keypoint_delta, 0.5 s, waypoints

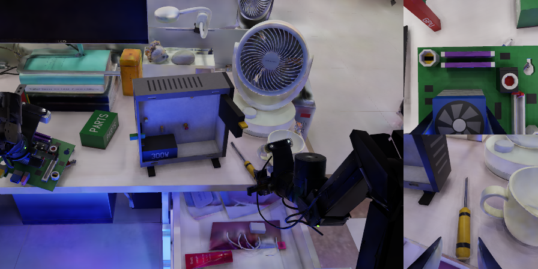R 188 650 654, -37 43 83, 91 1 40, 34. L -383 612 649, -16 76 63, 95 28 -10, 44. Camera 699, 3 64 77, 100 -5 0

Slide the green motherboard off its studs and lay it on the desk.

R500500500496500498504500502 L436503543478512471560544458
